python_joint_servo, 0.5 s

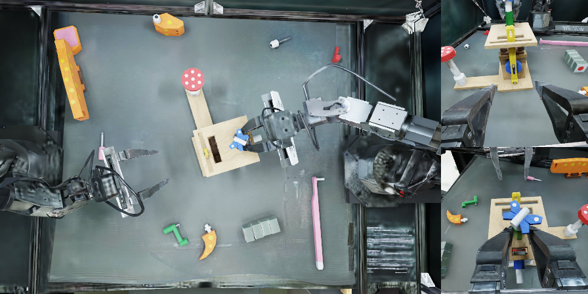R joints -27 -13 45 82 37 -104, 58 -70 187, -25 83 -50, 96 28 -1, 17. L joints -24 -6 65 -53 -56 26, 0 106 137, 30 -92 -26, -95 -31 -3, 59. Camera 10 10 846, 5 -6 -100, 1 -100 6
right.servo_j([-0.474, -0.229, 0.780, 1.436, 0.637, -1.817])
right.gripper.move(0.017)
left.servo_j([-0.412, -0.099, 1.139, -0.925, -0.974, 0.450])
left.gripper.move(0.059)

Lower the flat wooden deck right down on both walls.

right.servo_j([-0.477, -0.225, 0.793, 1.460, 0.642, -1.846])
right.gripper.move(0.000)
left.gripper.move(0.060)
